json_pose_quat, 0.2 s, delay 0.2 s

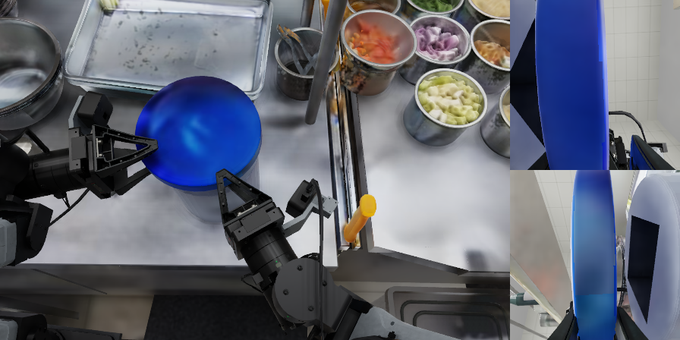R 235 21 193, 81 59 1, 0 1 -100, 24. L 265 127 199, 31 -95 2, -3 1 100, 42. Camera 44 -37 667, 41 4 -91, 11 -99 0
{"right": {"position": [0.235, 0.021, 0.193], "rotation": [0.633, -0.627, 0.321, -0.321], "gripper": 0.024}, "left": {"position": [0.265, 0.127, 0.199], "rotation": [0.704, 0.692, 0.101, 0.123], "gripper": 0.042}}

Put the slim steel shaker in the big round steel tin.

{"right": {"position": [0.234, 0.007, 0.198], "rotation": [0.639, -0.620, 0.322, -0.323], "gripper": 0.015}, "left": {"position": [0.276, 0.167, 0.200], "rotation": [0.680, 0.702, 0.121, 0.175], "gripper": 0.067}}
